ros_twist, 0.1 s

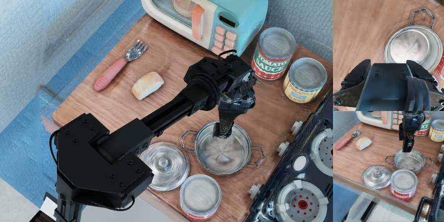R 353 -21 62, -3 1 -100, -82 -57 2, 51. Camera 37 -158 835, 31 25 -91, 63 -78 0

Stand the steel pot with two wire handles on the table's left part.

twist: {linear: {x: 0.023, y: -0.006, z: -0.015}, angular: {x: -0.02, y: 0.00, z: -0.20}}
gripper: {position: 0.051}
